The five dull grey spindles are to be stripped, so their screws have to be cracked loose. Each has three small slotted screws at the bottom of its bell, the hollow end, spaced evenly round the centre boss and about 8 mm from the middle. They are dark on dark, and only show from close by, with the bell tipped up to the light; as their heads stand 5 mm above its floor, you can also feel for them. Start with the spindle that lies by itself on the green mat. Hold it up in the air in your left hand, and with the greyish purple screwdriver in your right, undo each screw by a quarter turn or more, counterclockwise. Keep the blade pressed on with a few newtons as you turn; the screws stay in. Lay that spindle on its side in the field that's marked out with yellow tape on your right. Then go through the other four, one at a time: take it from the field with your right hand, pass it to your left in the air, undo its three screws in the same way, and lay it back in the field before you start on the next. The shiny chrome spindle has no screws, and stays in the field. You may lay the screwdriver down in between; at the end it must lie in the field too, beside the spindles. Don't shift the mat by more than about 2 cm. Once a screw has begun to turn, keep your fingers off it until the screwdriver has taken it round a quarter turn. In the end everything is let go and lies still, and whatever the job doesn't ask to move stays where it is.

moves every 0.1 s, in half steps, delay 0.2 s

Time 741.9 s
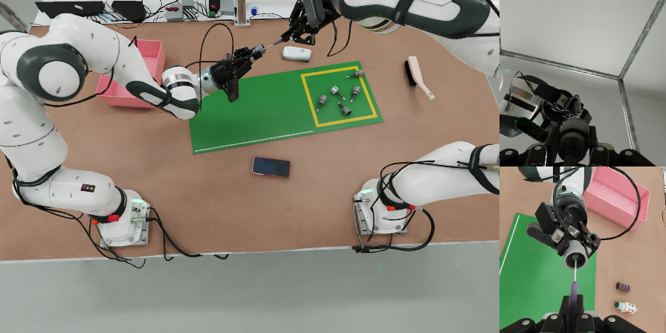C572 R530652405437577511474466590010e635586297 L512661402585450517497527596032e390607340

R513504487 L516496493496508500490
R512504489 L516496493496508500490
R522500489 L516496493496506500490
R530494491 L516496493496506500490
R536490492 L516496493496506500490
R542486494 L514498493496506500490
R544486496 L512500495498506500490
R544486498 L508504494
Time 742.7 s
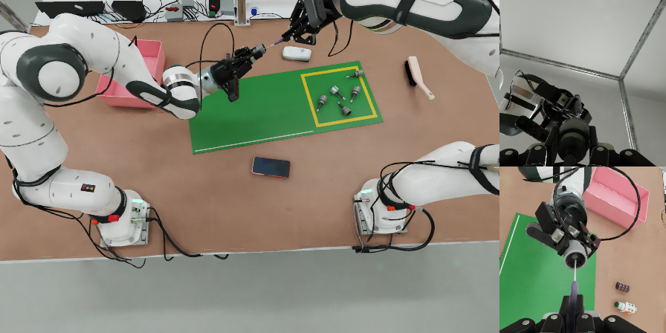C572 R531652404437577511474466590010e635586297 L513660402585450516499528596032e390607340

R542488498 L504508496
R540488500 L500510498
R540488500 L498510498
R538486502506500502491 L496510500
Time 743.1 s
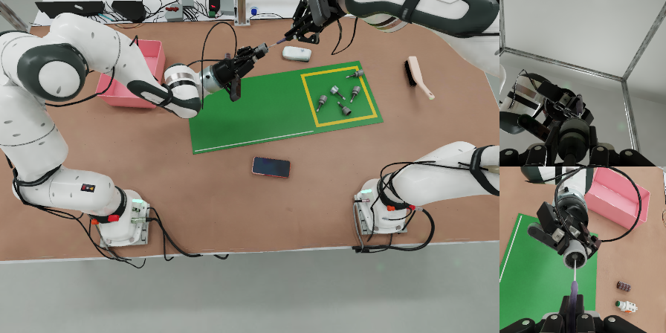C572 R532651404437577511474466590010e636586296 L514659401585449514501529596032e390607340

R538486498506500502491 L498510500
R538486496506500504491 L500512498
R544482494494508502491 L502514498512490504490
R548478490482516499491 L504516496526482505490
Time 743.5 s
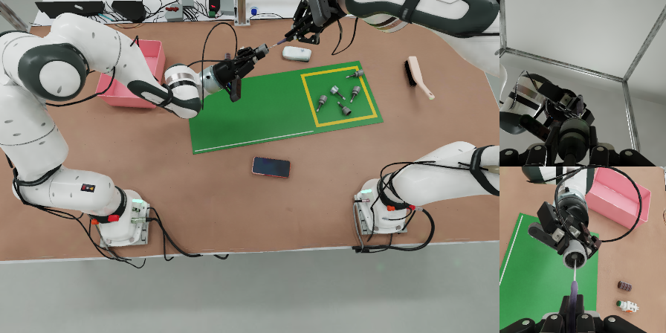C572 R533651404437577510474466590010e636586296 L515660401585449514501529596032e390608341

R546476492482516499491 L502514498526482505490
R542478490476518497491 L500512502532478505490
R538482490470520495491 L496510508538474506490
R536486492464524493491 L494504512554466508490
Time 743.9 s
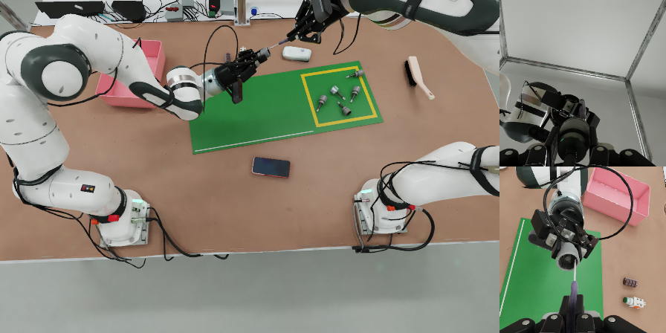C572 R534650403437577508480475595010e636586296 L517662399586450513496519598032e391609341

R532488497462526490491 L492500512566458509490
R526492505460526490491 L489496514550466506490
R518496509460526490491 L489492516530478503490
R518500511458526488491 L489488518514486499490
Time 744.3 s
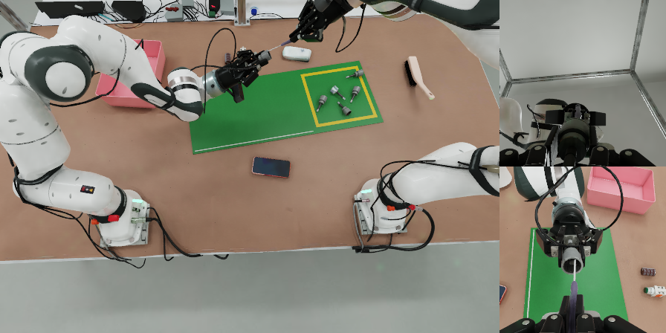C572 R535649401439579501490491599010e636586297 L517664398586451513483495598032e392609341

R519500513458526488491 L487486517508490498490
R521498513458526488491 L489486518506490498490
R522496511458526488491 L489486516506492496490
R524496509472518491491 L491486514504492496490
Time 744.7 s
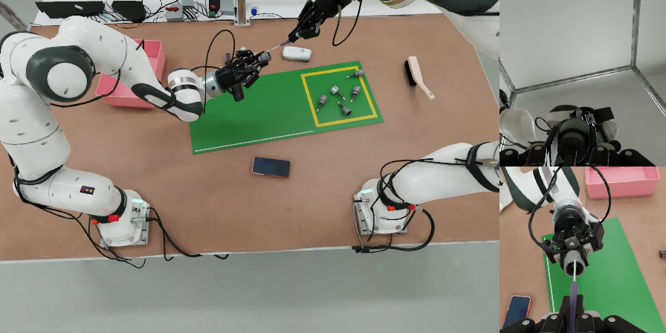C572 R534649401441580492504513599010e633586302 L517664398586451513479487597032e393609341

R526496509484510493491 L494486512502494498490
R528498505492504494491 L496490508
R528496501496502496491 L498492502
R528494501 L498496498
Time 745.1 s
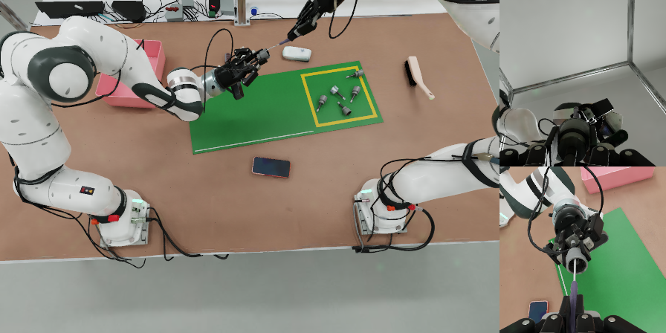C572 R534649402442580486514526596010e631586307 L516663400585450514476485596032e393609341

R528492501
R526494501 L498506498
R520494499 L498508498
R512496497 L498508498
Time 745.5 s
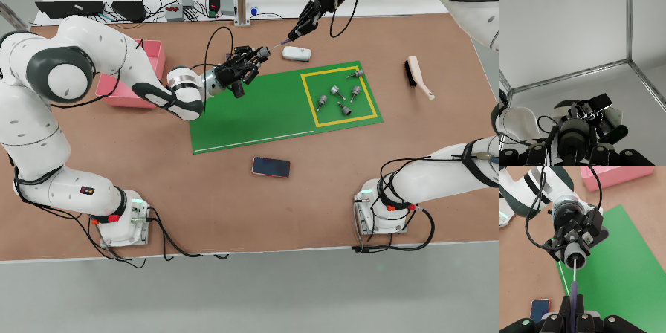C572 R535649402443581485514527595010e631586307 L516662400585449514475485596032e393608340

R506496494 L498506498
R502498494 L498506498
R502500494
R500502496
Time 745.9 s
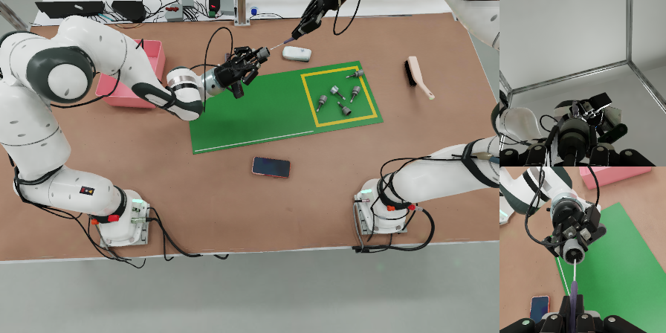C572 R537648403444581485515527595010e631586307 L516662400585450514475485596032e393608340

R500504496
R500506496
R500506496
R500504496
hold
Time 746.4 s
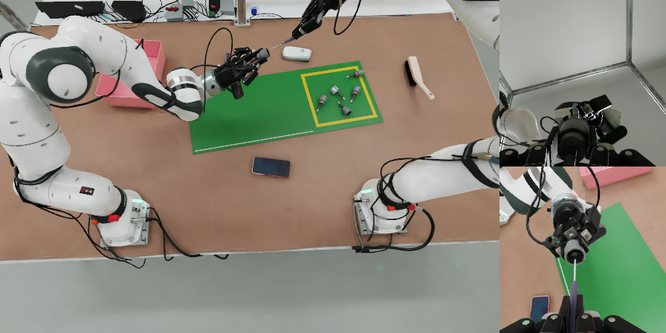C572 R537648402444581485515527595010e631586306 L516663400586450515475485596032e393608340

hold
hold
hold
hold
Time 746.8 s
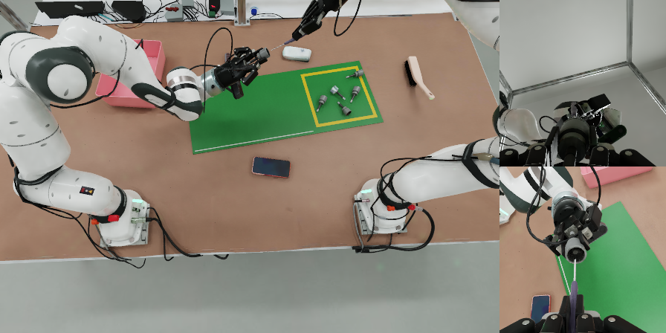C572 R538648402444581485515527595010e632586306 L516663400586450514475485596032e393608340

R498500504
R498502504
R494504504
R490506502
R486508499
R484510499
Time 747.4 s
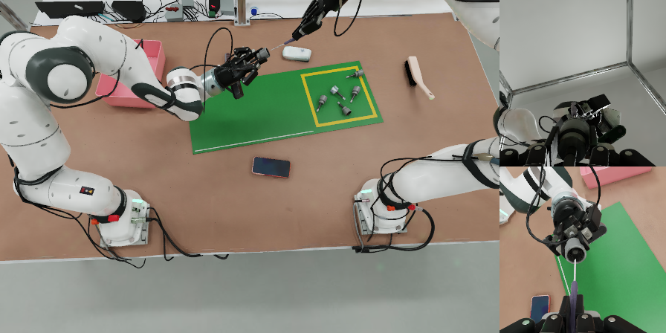C572 R537648402444581486515527595010e632586306 L516663400586450514475485596032e393608340

R482508499
R482506501
R482502503
R482500503
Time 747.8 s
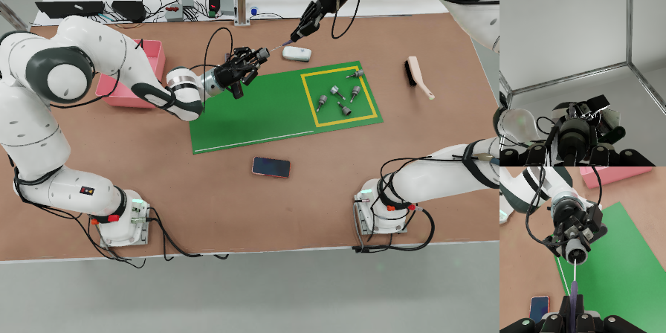C572 R536649401444582486515527595010e631586306 L516663400586450515475485596032e393608340

R482498505
R480496505
R482496507
R482496507
